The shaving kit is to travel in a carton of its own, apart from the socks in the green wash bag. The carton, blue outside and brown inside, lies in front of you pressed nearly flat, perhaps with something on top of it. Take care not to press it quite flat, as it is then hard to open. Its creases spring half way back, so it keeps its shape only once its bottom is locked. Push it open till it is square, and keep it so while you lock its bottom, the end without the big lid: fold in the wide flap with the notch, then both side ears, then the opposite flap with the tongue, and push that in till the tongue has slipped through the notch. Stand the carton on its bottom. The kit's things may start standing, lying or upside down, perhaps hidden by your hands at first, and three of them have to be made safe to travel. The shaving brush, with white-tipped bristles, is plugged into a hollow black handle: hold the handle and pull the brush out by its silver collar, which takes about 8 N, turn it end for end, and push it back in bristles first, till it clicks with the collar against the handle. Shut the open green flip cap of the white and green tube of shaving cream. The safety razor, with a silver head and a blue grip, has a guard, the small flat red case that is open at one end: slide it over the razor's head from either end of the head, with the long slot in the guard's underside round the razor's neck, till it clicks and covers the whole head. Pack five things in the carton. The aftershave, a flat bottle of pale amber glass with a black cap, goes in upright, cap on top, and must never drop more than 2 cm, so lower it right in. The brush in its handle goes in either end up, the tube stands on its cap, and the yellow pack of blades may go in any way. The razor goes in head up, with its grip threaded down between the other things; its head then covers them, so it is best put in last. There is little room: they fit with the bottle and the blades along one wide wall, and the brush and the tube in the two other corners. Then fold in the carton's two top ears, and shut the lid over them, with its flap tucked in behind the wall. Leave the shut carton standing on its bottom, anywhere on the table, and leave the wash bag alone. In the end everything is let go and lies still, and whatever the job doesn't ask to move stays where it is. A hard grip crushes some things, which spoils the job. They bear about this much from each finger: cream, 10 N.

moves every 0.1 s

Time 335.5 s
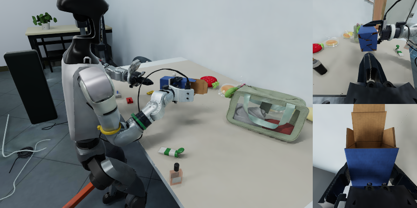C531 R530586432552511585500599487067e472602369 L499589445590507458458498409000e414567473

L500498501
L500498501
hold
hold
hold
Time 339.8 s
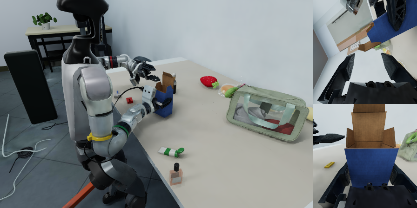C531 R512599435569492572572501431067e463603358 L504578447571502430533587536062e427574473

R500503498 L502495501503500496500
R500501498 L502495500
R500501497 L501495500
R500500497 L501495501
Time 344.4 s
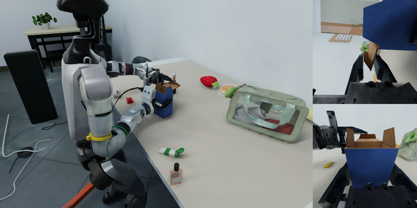C531 R512600434570492571571501430067e463603358 L521587443571500430494600494020e447578468

hold
L500499500500500500540
L500499500500500500540
L501499501500500500528
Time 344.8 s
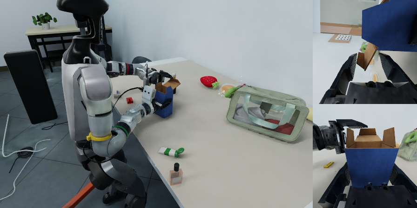C531 R512600434570492571571501430067e463603358 L521587442570501429493600495056e447578468

L501498501500500499508
L501498501
hold
hold
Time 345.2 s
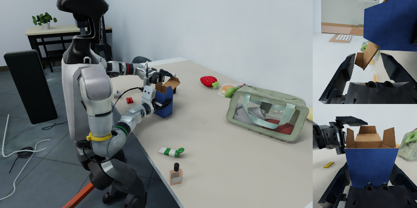C531 R512600434570492571571501430067e463603358 L521586443570500429494600494060e447577468

L494493507
L489486512
L490485510
L489489510
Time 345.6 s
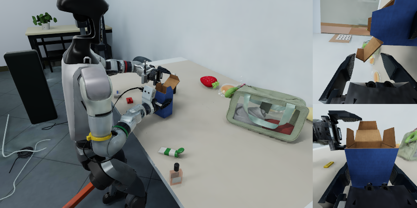C531 R512600434570492571571501430067e463603358 L518584446570502429493600496060e445576470

L489494510
L487496513
L490497511
L491498510
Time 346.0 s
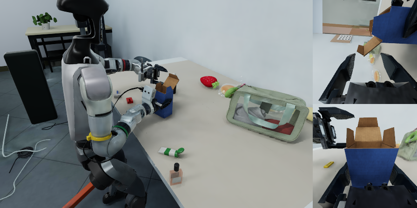C531 R512600434570492571571501430067e463603358 L514582449570501429494600495060e443575471

L493499509
L493499509
L493499509
L493498509
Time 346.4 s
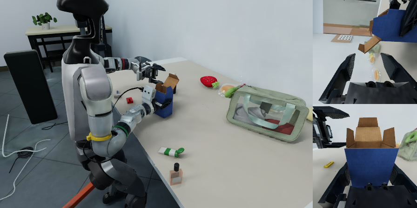C531 R512600434570492571571501430067e463603358 L512582451570501429494600495060e442574472

L495499507
L497500505
L499500503
R500500499500500500516 L499500503
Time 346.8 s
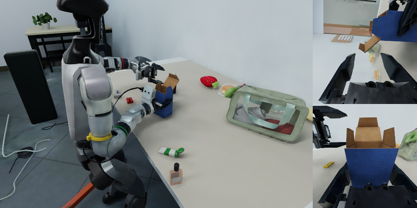C531 R512600434570492571571501430067e463603358 L511582452570500428494600495060e441574472

R500500500500500500516 L499500503
R500500500500500500514 L499500503
L500499502
hold
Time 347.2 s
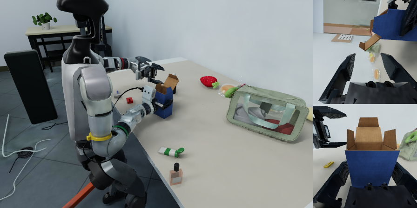C531 R512600434570492571571501430081e463603357 L511582452570500429494600495060e441574472

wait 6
R496486496 L496502506497498501500
R493472493 L493503511495496501500
R491462491 L491502515493495501500
R493474495 L494499509495496500500
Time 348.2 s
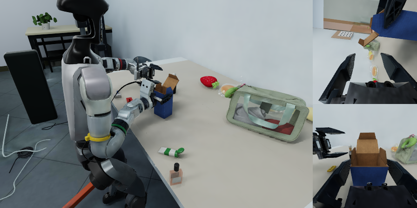C531 R511590432570490571571502430081e462603356 L509583456574498432493599489060e439574472

R495473496 L498499506495497500500
R496470497 L500500503495497500500
R496460497 L502501502495496500500
R497474498 L501501501496497500500
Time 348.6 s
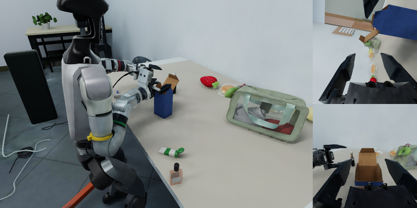C531 R509578431570489571571501430081e464603359 L509584458577495436492598483060e437576472

R500481502495495499500 L502501501494496500500
R502483507490491496500 L503502503491494501500
R503482511486487494500 L504504504488491501500
R503490511483486495500 L505503504487491501500
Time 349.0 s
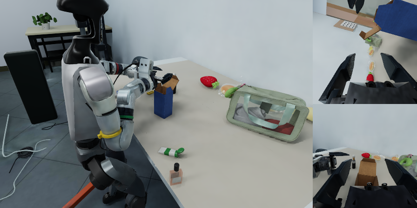C531 R510570434562492578578489438081e473601364 L509585460582490444493596472060e434578471

R505496511482485495500 L506503504487490501500e490506497
R506496511482485495500 L506502504487490502500e490506497
R507496510483486495500 L505504504487490502500
R507496509483486495500 L505503504486490502500
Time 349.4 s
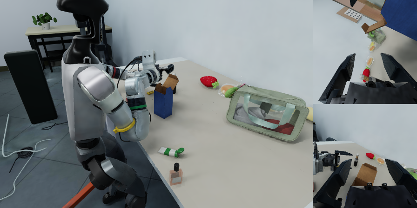C531 R510566438545503589586471457081e488595369 L511587462589485457495590457060e430581470

R508500506482487495500 L505501504486490502500
R509500503481488496500 L505500505487490502500
R509501499481489496500 L506499505487490501500
R509502496481489497500 L506499505487490501500
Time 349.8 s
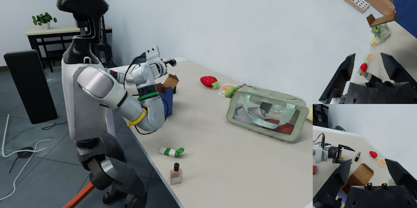C531 R512565440531520593588456480081e499584368 L512588465594482471499582443060e426583468

R509504491481490497500 L505499505486490501500
R509504488481490498500 L504499504487490502500
R508505484481491497500 L504498504487490502500
R507506482481491498500 L504498504487490502500
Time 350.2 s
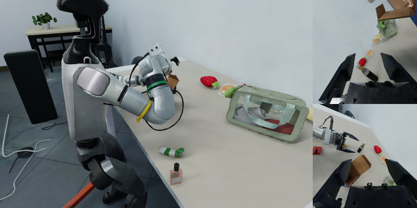C531 R514567435521541589586449503081e506572361 L513589468597482487504572431060e424585466

R507508477481492498500 L504497504487490501492
R507508475481493498500 L504497505487490501492
R508509471481494498500 L504497505487490501495
R508509470481494498500 L504497505487489501500
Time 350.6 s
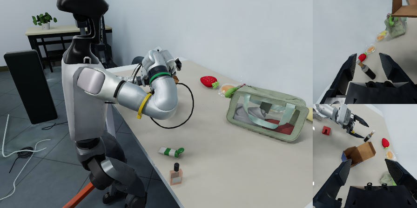C531 R515573426514562577583450525081e507562352 L514589470599483502512561422053e422587464

R510511466480496498460 L503497504487489502500
R511510465481497498460 L503497504487490502500
R513511463482500498465 L503497503488491502500
R513510463484502498485 L503498503489491501500
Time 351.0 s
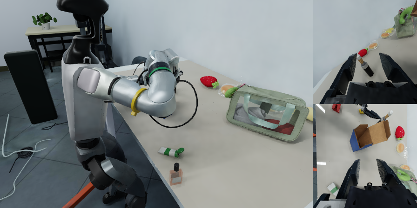C531 R516580413510580559581459542037e504554344 L515589473598488517521548415053e423589463

R512507470488502498495 L502497501492493501500
R513506470489503497500 L502498501493494500500
R513508467488504498500 L502498501493494500500
R514509465488505498500 L502499501492494500500
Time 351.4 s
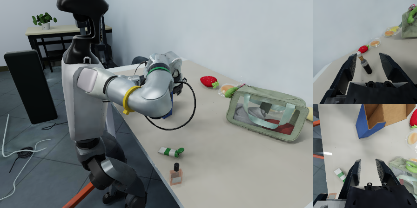C531 R518585402511589544581466547035e501551339 L516590474596492526527540412053e424591461

R513509466487504498500 L502501501492493501500
R513510464487504498500 L502502502492493501500
R514509466487505497500 L502503501493493500500
R513507463487507497500 L502505502493493500500
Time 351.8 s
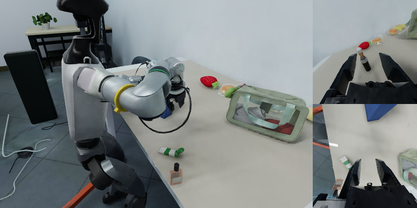C531 R519591390512595528582475551035e497548335 L516592476593497535534531411053e426592459

R512505462487507498500 L502507501492493500500
R510504463488508498500 L502507502493494501500
R507502463489509498500 L502510503492493501500
R505499460488511498500 L502512503492493501500
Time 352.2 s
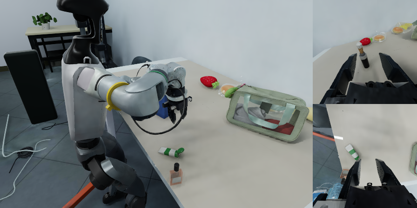C531 R520594377512599511586484549035e493546331 L517596477590503543541522412053e428594457

R504497463489511498500 L502512502493493501500
R502495464490512499500 L502514502493493501500
R500494461490514499500 L503517502492493501500
R500493464491513499500 L503516501493494501500
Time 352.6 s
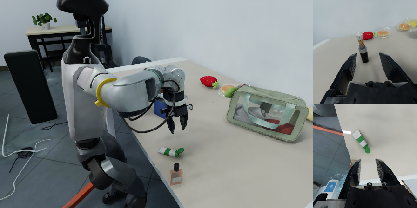C531 R518594364511599495591492541035e488542329 L517603478586511550549514414053e431596453

R499493465490513499500 L503515502493493500500
R500493465490513499500 L503514501493494500500
R500493465491513498500 L503514500493494500500
R503493477495509497500 L502507499497497500500
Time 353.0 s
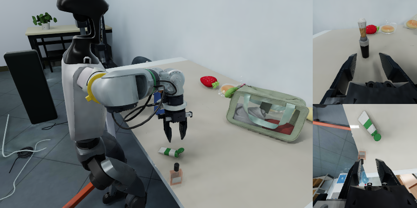C531 R516594353508598482595498530035e484539327 L517609480581517556556506417053e433598451

R503494481496507497500 L502505498498497500500
R503495483496507498500 L503504498498498499500
R502494481495508498500 L503504498497498499500
R504494484496507497500 L503503497498498499500
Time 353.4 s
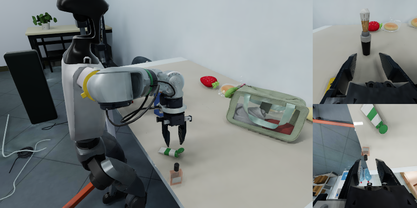C531 R515594348506597477596500526035e481537327 L517612481579520558559503419053e434598449

R505493485496507497500 L503501496
R505494487497506497500 L504501496499499499500
R505494487497506497500 L503500496
R505494486497506496500 L504500495499500499500
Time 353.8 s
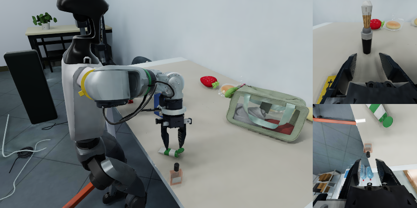C531 R514594345504596473597502523035e480537327 L517614481577522560561501421053e435598449

R506494487497506496500 L503500495499500499500
R506494490498505496500 L503499495
R507494493499504496500 L503497495
R507494494500504496500 L504495494
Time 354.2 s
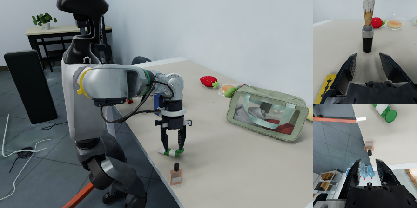C531 R513594343504596471598502521035e479536327 L517615482576524560562500422053e436599448

R507494496500503497500 L504495494
R507494496500503497500 L504495494
R507494497500503497500 L503496495
R505495498500503497500 L502496496
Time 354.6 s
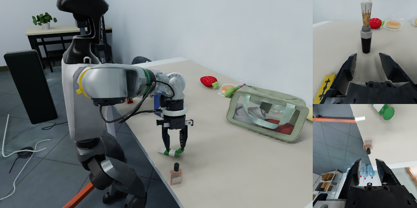C531 R515593342505596471598501519035e479536327 L518615481577523560561500421053e436599448

R503497498 L501497497
R502499499 L501498498
hold
hold
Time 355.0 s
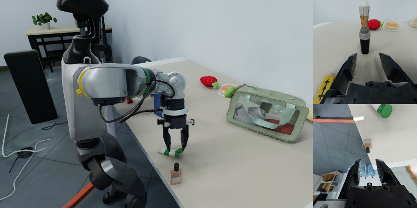C531 R515592342506596471598500518035e479536327 L518614480577522560561500421053e436599448

hold
hold
R500509498
R500518496500502500500
R499524495
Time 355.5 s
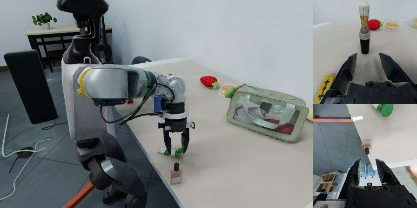C531 R516596341506595471598499517035e480536327 L518614480577522560561500421053e436599448

R499525495
R499523494
R499522494
R498514496
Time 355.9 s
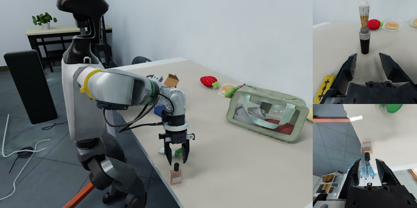C531 R516603339506595470599498517035e482538327 L518614480577522560561500421053e436599448

R498507498
R497503499500501501465
R497502500500501501465
R497502500501501501479
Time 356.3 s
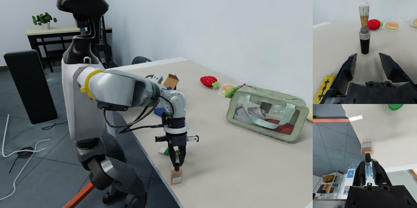C531 R516604338507595470599498516014e482539327 L518614480577522560561500421053e436599448

R497501501501501501487
R497501501501500502487
R498501501500500502487
R499482505501498501490
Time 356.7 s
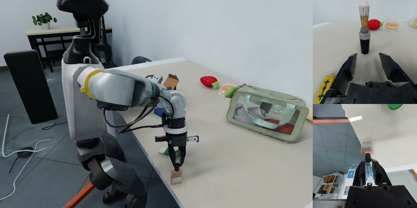C531 R516604339505595471599499515014e482538327 L518614480577522560561500421053e436599448

R501463508502496500490
R508459522504488497490
R513466534506482495490
R515474540507478495490
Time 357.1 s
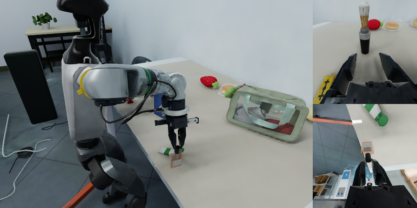C531 R517593347509597477596498528014e480536327 L518614480577522560561500421053e436599448

R517475538507479494490
R514482526505485494490
R514481525505486493490
R514478528505484493490
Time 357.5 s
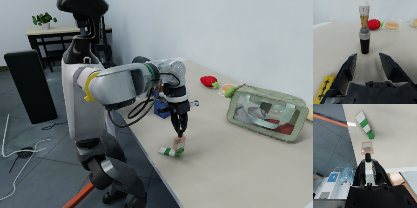C531 R520587357516598487588492547014e483538327 L518614480577522560561500421053e436599448

R513481525504486494490
R512480525504486493490
R511478528504484492490
R510481524504487493490
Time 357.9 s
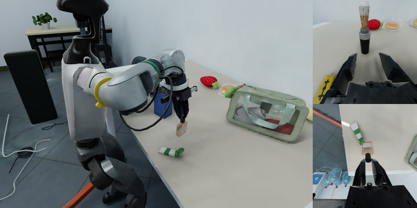C531 R522582367522597497577485562014e487541329 L518614480577522560561500421053e436599448

R508481525503486493490
R506481527502485493490
R504488521501488495490
R502493518499488497490
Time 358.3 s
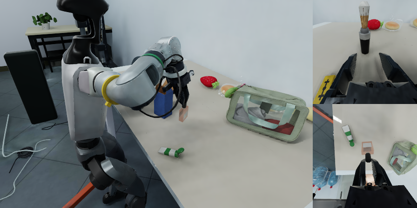C531 R523575376529596504564477574014e491540332 L518614480577522560561500421053e436599448

R503488524501485495490
R503478536503479491490
R502478536503479491490
R500479535502479490490
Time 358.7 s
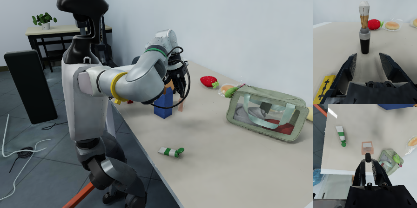C531 R523571387533593513542473586014e496539336 L518614480577522560561500421053e436599448

R499481534502480490490
R497481533502480488490
R496482533502479488490e505489513
R495483532502479487490e503487512
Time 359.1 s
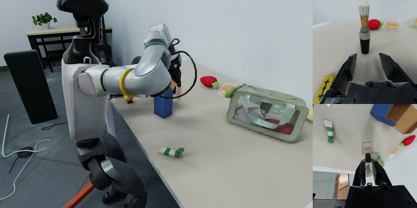C531 R521565398540589524516468594014e499537341 L518614480577522560561500421053e436599448

R493488530500479488490
R490495528499480490490
R490491529499480487490
R489491528499480486490
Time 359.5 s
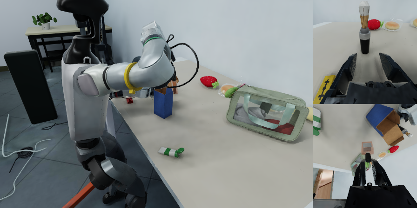C531 R516564407542585531489471595014e501534346 L518614480577522560561500421053e436599448

R489491527499480485490e502488513
R489493525499480485490e500488512
R488496523498480485490
R487500522497481486490
